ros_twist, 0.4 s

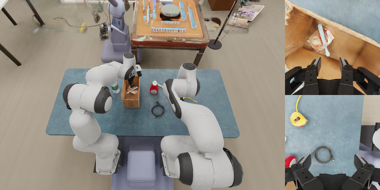R 321 -249 300, -5 -1 -100, -100 -2 5, 85. L 518 106 176, -2 5 -100, -91 -41 0, 38. Camera -185 -37 1224, 50 3 -87, 4 -100 -1

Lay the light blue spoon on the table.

right_twist: {linear: {x: 0.000, y: 0.000, z: 0.000}, angular: {x: 0.00, y: 0.00, z: 0.00}}
right_gripper: {position: 0.085}
left_twist: {linear: {x: 0.005, y: 0.025, z: -0.136}, angular: {x: 0.17, y: 0.06, z: 0.02}}
left_gripper: {position: 0.038}
